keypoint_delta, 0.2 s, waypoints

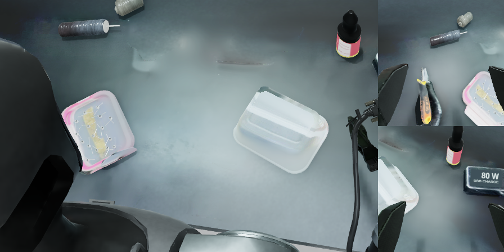R 113 593 240, -22 60 77, 96 1 26, 82. L -444 533 367, 36 61 70, 90 -4 -43, 82. Camera 715, -22 90 37, 97 23 0

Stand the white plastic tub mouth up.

R495496505498510489496507496
